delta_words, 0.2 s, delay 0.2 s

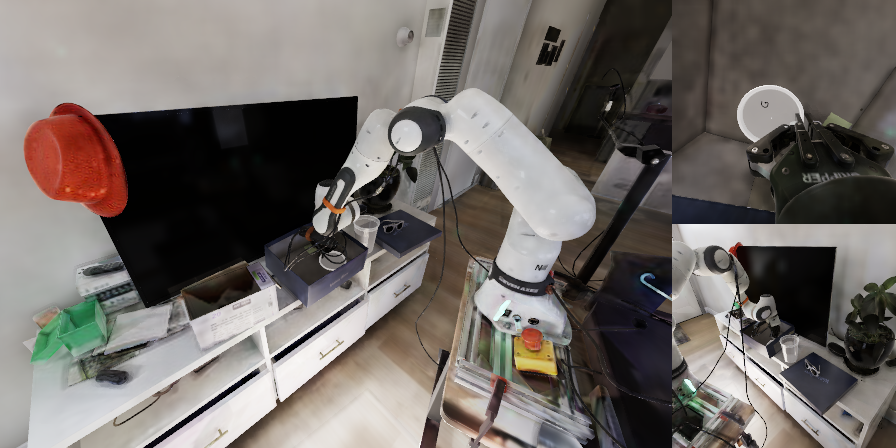R -43 712 893, -7 99 8, -90 -10 41, 10. Camera 742, 1 53 85, 100 -3 0

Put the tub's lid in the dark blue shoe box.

R left 4 up 35 near 6 close 10
